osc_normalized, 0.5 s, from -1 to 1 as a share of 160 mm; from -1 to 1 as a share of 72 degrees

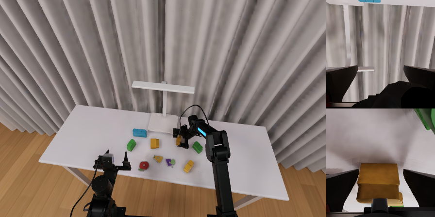R 470 -68 15, 3 48 -88, -100 4 -1, 78. L 247 257 253, 100 1 -7, -1 100 -2, 84. Camera -80 12 983, 65 4 -76, 7 -100 1

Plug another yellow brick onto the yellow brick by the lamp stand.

[-0.009, 0.008, 0.000, 0.009, 0.002, 0.001, -0.91, 0.000, 0.000, 0.000, 0.000, 0.000, 0.000, -1.00]
